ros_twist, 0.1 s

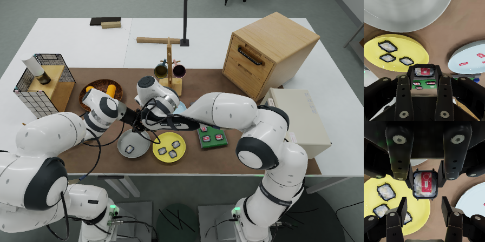R 391 115 123, 0 0 -100, 100 2 0, 53. L 392 153 117, 1 -65 -76, 100 2 -1, 37. Camera -156 -12 1037, 53 -2 -85, -1 -100 2

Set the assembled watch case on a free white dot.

right_twist: {linear: {x: 0.004, y: 0.001, z: -0.017}, angular: {x: 0.00, y: 0.00, z: 0.00}}
right_gripper: {position: 0.052}
left_twist: {linear: {x: 0.000, y: 0.000, z: 0.000}, angular: {x: 0.00, y: 0.00, z: 0.00}}
left_gripper: {position: 0.000}
